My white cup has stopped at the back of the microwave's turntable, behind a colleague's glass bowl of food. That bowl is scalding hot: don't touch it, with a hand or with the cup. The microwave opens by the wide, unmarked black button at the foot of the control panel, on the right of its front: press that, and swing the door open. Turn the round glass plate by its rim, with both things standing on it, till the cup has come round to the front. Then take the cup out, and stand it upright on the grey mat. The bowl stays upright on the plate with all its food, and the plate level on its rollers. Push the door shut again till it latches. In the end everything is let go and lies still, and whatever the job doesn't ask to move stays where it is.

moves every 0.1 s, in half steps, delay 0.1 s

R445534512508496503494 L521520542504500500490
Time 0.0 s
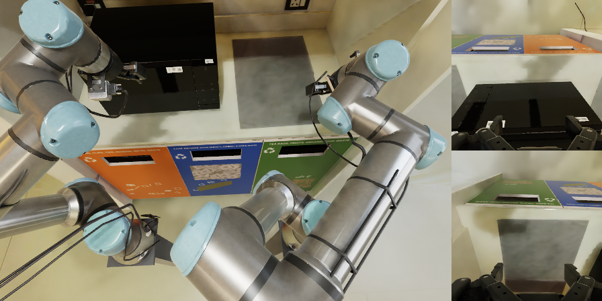C562 R574653385498587550400502493087 L424629378495589546400497495087

R390568521516490503494 L540540581508500499490
R335600529524486506482 L557556617510500499473
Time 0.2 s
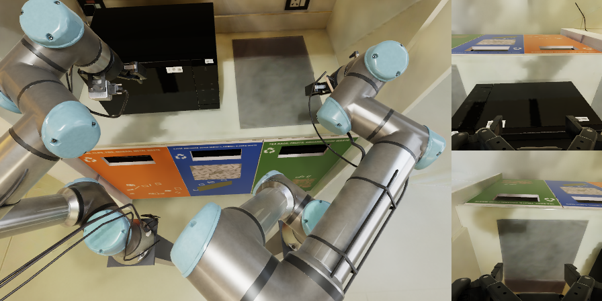C562 R571655386498586551400502492087 L425630380495588546400497495087

R299620532527482508482 L565568636512498497473
R287626531529482508473 L569570640514498497465
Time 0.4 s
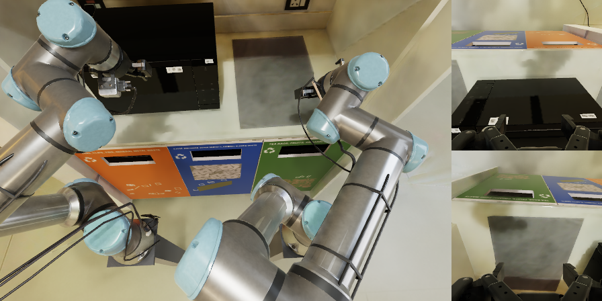C562 R563660388496584554401501490083 L428633385495588548400497495078

R283626529529482510476 L567568640514498497466
R287624527529482510470 L567566636514498499463
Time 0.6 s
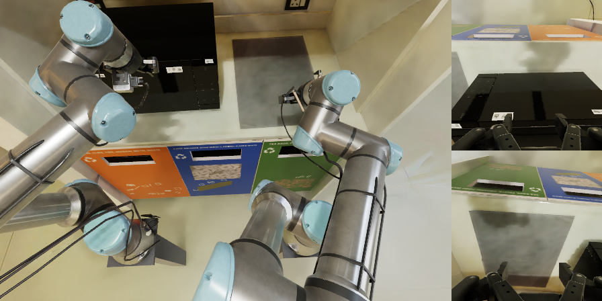C562 R548669391491580560401500485069 L433638396496586551400498494060

R291622525529482510476 L565566634512498499466
R295622526529484508471 L562562625512500499463
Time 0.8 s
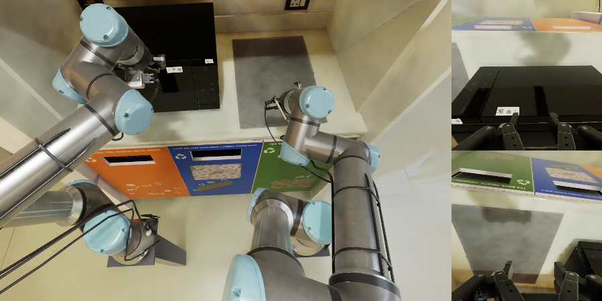C562 R535677393487576564402499481057 L438642404496584553400499493043

R297622526529484508476 L559558619510500499466
R299624528527484508471 L541538584508500499471
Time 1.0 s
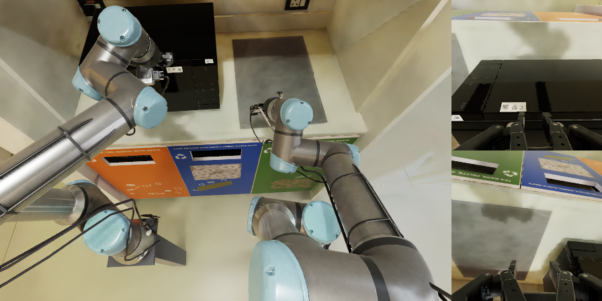C562 R526682395485573567402499479048 L440645410496584555400499493027

R301626528527484508476 L526520552506500498475
R307630535527484508471 L514510527504500498488
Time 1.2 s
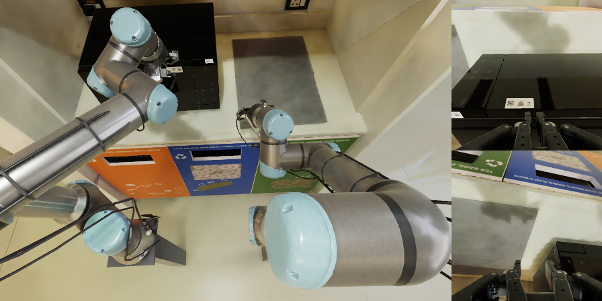C562 R511691398481567571403499475034 L444648417496582556400499493009

R310630539526484506476 L507502513502500500492
R327628556522488506474 L504500506
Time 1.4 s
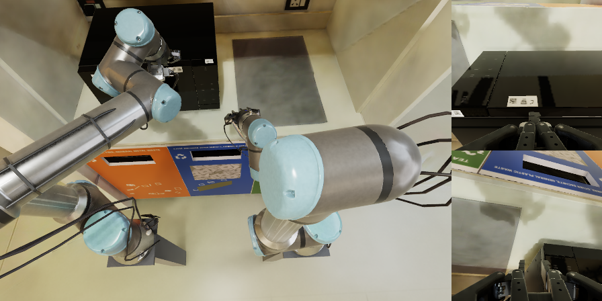C562 R499699400477563574404499471022 L444649418496582557400500493000

R344626570518490503480
R372618590512494503484
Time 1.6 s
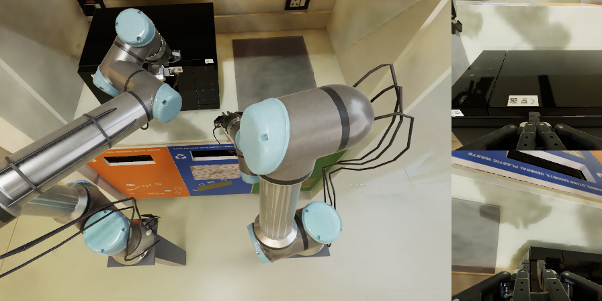C562 R489706404475559576405500469010 L444649418496582557400500493000

R395610604506496500490
R423590606502498500494
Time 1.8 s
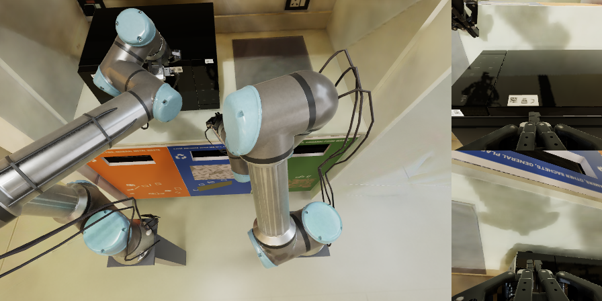C562 R482713409473558577405500468001 L444649418496582557400500493000

R444572602
R467540582
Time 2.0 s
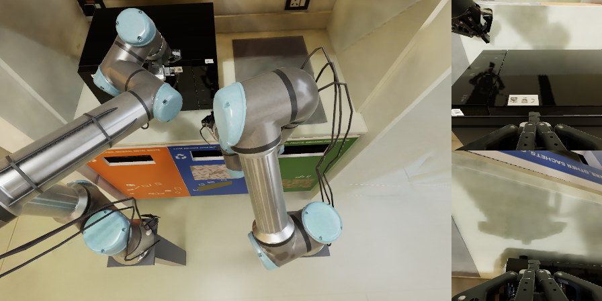C562 R477719416473557577406500467000 L445649418496582557400499493000

R487514561
R496500544
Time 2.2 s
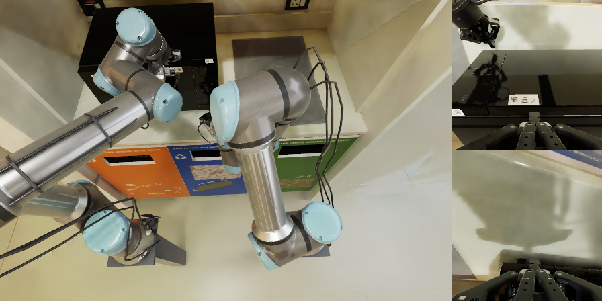C562 R476721420473557577406500467000 L445649418496582557400499493000

R501496534
R505492512
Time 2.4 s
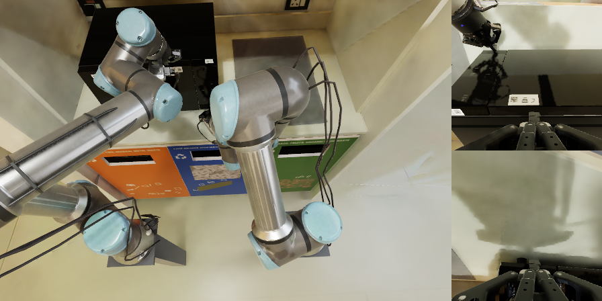C562 R475721423473558577406500467000 L445649418496582557400499493000

R508490495
R517482469
